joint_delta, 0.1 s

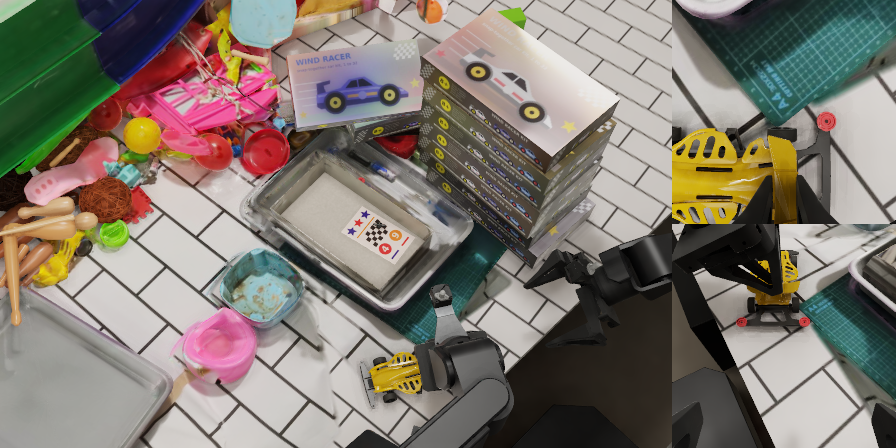R joints -7 48 50 -128 -35 1 36, 263 -77 107, 41 71 -57, 87 -50 0, 92. L joints 46 -31 -93 121 47 63 -62, 327 63 53, 37 -20 -91, -49 -87 0, 12. Camera 122 459 1151, 38 -34 -86, -67 -74 0

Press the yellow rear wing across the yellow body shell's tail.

R500500500500500500500501 L501498499505497502501488
